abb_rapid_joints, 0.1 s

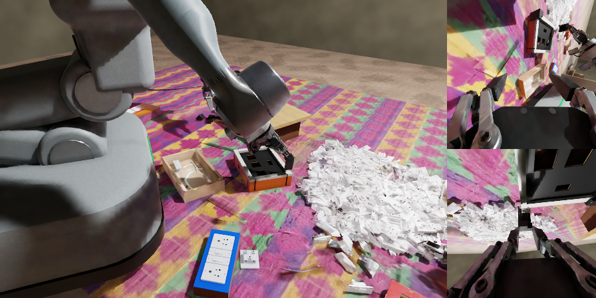R joints -26 64 -58 90 -92 -6 -67, 480 -60 128, 67 -5 -74, 11 99 3, 28. L joints -20 -30 122 -69 -114 25 51, 337 333 170, 1 -71 -70, -1 -70 71, 85. Camera -5 -793 663, 28 81 -51, 95 -32 0
T_ROB_R: MoveAbsJ [-26.0,63.9,-58.2,90.0,-92.5,-6.5,-66.8], vmax, fine, tool0;
T_ROB_R: g_MoveTo 28.3;
T_ROB_L: MoveAbsJ [-20.5,-29.7,121.9,-68.5,-113.5,25.5,51.4], vmax, fine, tool0;
T_ROB_L: g_MoveTo 84.7;

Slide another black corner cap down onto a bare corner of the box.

T_ROB_R: MoveAbsJ [-25.9,64.5,-58.8,88.3,-93.5,-6.7,-65.6], vmax, fine, tool0;
T_ROB_R: g_MoveTo 0.1;
